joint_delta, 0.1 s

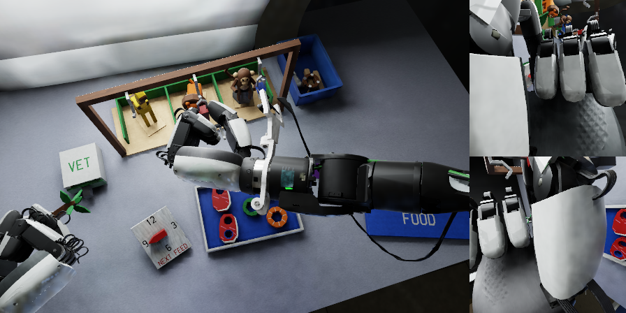R joints -29 -74 56 -23 16 -144, 490 24 180, 90 6 -43, 6 -100 0, 12, tips 23 92 78, 27 57 84, 23 74 8, 41 72 -2, 58 70 -13. L joints 97 -46 55 9 -84 146, 388 310 150, 80 20 -57, 20 -98 -5, 11, tips 35 -90 67, 36 -56 74, 15 -76 6, 30 -74 -6, 46 -72 -18. Camera 225 27 636, 36 -7 -93, -20 -98 0

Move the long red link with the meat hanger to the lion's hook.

R499497507491503506488t500500500i500500500 L500500500500500500489t500500500i500500500r500500500
